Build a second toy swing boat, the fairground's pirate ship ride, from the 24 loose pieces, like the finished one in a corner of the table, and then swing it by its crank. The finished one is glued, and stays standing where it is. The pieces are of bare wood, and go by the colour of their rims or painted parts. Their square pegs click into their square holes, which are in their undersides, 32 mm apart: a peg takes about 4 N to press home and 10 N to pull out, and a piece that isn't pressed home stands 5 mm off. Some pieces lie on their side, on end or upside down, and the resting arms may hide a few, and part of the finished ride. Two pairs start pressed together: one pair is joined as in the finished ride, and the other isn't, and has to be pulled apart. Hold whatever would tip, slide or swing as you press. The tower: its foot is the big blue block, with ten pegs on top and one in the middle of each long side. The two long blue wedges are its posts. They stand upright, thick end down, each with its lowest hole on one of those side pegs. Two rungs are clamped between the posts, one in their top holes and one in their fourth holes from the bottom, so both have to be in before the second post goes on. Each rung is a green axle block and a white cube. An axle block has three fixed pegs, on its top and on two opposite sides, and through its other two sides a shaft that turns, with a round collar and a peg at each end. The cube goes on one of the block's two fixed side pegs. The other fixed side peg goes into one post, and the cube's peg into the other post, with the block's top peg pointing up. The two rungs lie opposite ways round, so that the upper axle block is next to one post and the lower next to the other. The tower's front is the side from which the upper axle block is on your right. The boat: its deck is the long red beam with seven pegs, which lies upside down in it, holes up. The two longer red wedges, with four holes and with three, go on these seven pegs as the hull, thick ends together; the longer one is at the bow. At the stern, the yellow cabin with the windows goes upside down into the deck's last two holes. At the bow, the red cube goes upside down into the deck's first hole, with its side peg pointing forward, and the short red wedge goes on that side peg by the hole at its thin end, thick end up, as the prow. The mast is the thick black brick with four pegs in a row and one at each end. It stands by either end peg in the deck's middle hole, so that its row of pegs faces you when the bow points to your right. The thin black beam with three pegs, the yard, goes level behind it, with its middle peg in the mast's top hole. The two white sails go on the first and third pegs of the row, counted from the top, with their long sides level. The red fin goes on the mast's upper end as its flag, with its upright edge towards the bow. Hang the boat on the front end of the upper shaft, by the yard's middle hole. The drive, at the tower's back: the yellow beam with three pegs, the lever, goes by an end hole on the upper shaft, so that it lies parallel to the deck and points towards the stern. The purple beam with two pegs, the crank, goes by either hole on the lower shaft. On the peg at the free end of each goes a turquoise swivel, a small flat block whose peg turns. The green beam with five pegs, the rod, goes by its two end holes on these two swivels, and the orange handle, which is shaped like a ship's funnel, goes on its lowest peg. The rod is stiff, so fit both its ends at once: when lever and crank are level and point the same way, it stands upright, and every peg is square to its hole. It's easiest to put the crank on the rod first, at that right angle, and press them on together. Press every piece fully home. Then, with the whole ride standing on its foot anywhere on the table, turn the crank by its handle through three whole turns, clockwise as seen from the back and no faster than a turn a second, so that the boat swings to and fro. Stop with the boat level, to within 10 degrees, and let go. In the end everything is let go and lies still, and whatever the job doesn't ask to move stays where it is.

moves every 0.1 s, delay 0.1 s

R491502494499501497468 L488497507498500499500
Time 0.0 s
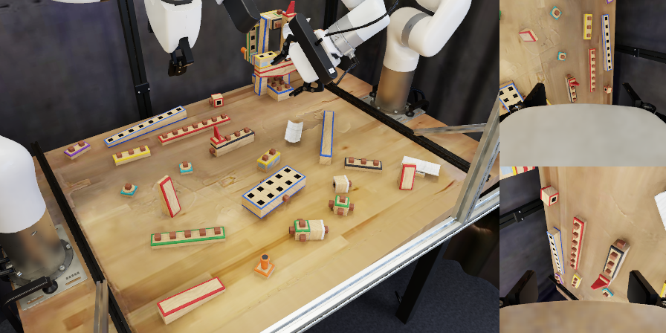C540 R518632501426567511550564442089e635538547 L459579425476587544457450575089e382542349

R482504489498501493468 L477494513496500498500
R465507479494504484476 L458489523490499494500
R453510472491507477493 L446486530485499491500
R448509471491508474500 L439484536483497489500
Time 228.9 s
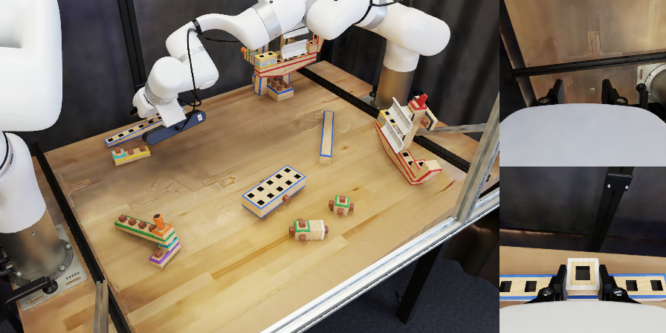C540 R424659505462571559579493560031e545591509 L380626444500600500546500411049e418550344

hold
R500502499
R500503499501499500490
R500504499
R501505500
R500504501
R501504501
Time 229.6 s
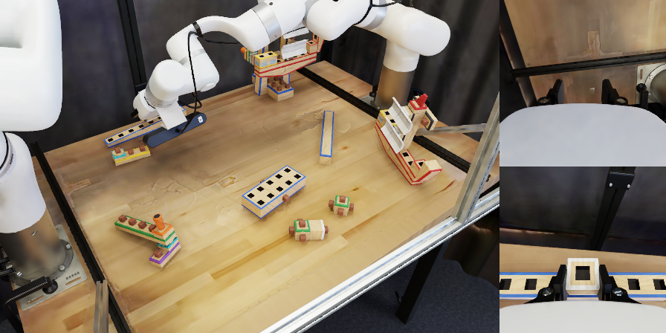C540 R424660504461571559579492561031e545591509 L380626444500600500546500411049e418550344

R501503500
R501503501
hold
hold
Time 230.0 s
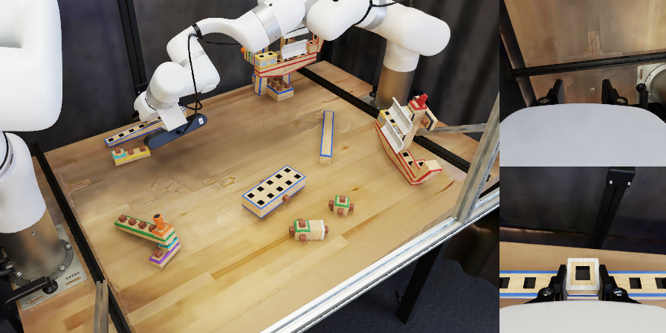C540 R425661504461571559579492561031e545591509 L380626444500600500546500411049e418550344

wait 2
R500502500
R501503500
R501505500
R501505501
R501505500
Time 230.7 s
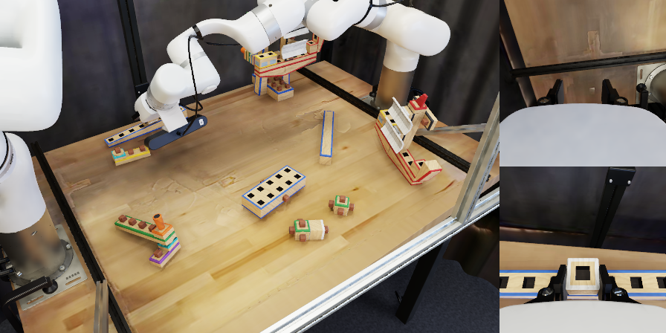C540 R425662504461571559579492561031e545591509 L380626444500600500546500411049e418550344

R501506500
R502506500
R502506500
R502506501
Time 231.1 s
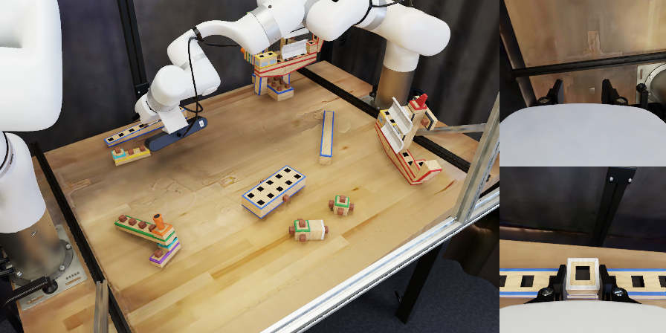C540 R425663504461570559579493561031e545592509 L380626444500600500546500411049e418550344

R502506500500501499490
R502505500
R502505500
R502505500
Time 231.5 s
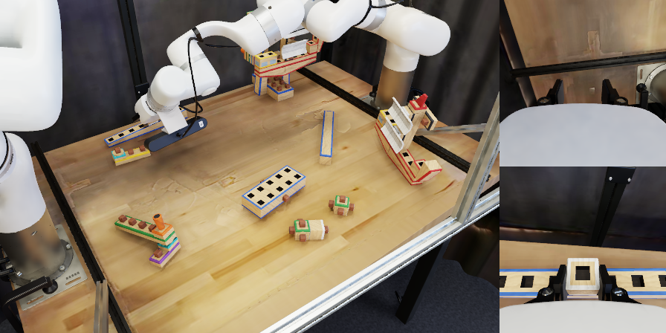C540 R425663505461570559579493560031e545592509 L380626444500600500546500411049e418550344

R502505500
R502505500
R502505500
R502505500
R502505500
R502505500500500499519
R502505500500500499519
R502505500500500499517
R501502500500500499505
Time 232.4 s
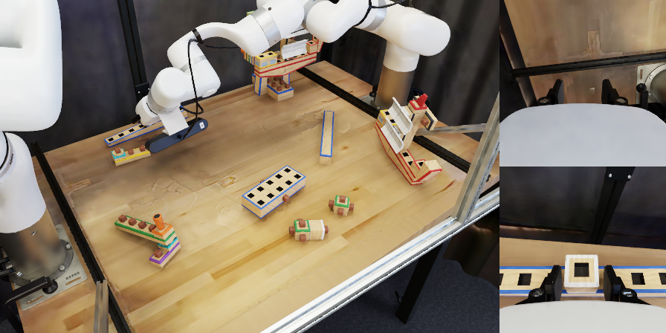C540 R425664505462571560579492560046e545593509 L380626444500600500546500411049e418550344

hold
hold
hold
hold
